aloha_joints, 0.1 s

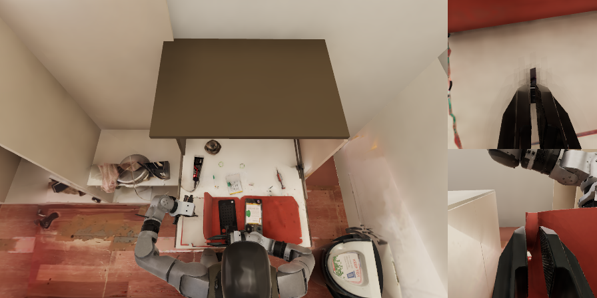R joints -28 -31 72 -5 34 -29 23, 121 103 108, -4 98 19, 100 4 -3, 10. L joints -43 72 -50 22 -27 -19 -78, 233 180 27, -13 -62 -78, -98 19 1, 4. Camera 56 59 1055, 43 -1 -90, -1 -100 1
[-0.744, 1.252, -0.864, 0.386, -0.471, -0.334, -1.359, 0.05, -0.480, -0.547, 1.249, -0.093, 0.588, -0.506, 0.410, 0.12]

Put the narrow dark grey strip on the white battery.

[-0.754, 1.262, -0.848, 0.373, -0.485, -0.332, -1.349, 0.00, -0.480, -0.547, 1.250, -0.093, 0.588, -0.506, 0.410, 0.00]
